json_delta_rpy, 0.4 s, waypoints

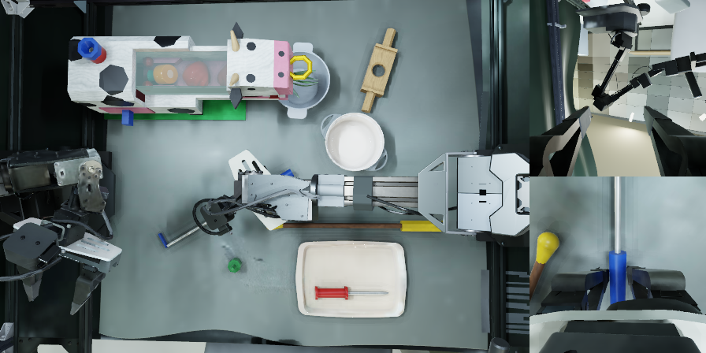R 15 43 24, 1 -1 -100, 86 51 0, 18. L -159 355 257, -93 34 -16, -34 -94 -3, 58. Camera 9 3 859, 3 5 -100, 0 -100 -5

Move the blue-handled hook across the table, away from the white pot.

{"right": {"position": {"x": 0.5, "y": 3.2, "z": 1.8}, "rotation": {"roll": 0.9, "pitch": 0.2, "yaw": 0.0}, "grip": 0.66}, "left": {"position": {"x": 0.0, "y": 0.1, "z": 0.1}, "grip": 0.96}}
